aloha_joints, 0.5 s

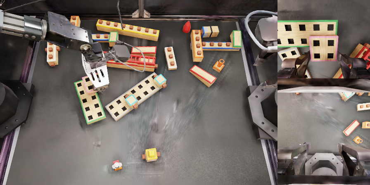R joints 4 -43 29 -2 86 3, -4 -278 287, -1 31 -95, 100 2 -1, 54. L joints 15 8 29 2 54 -11, 92 145 55, -1 4 -100, 92 38 1, 62. Camera -254 2 729, 41 0 -91, 1 -100 0
[0.257, 0.143, 0.504, 0.026, 0.940, -0.192, 0.91, 0.076, -0.744, 0.508, -0.029, 1.503, 0.058, 0.79]

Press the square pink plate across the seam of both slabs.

[0.068, 0.178, 0.392, 0.017, 0.988, -0.559, 0.31, 0.076, -0.744, 0.508, -0.029, 1.503, 0.058, 0.78]
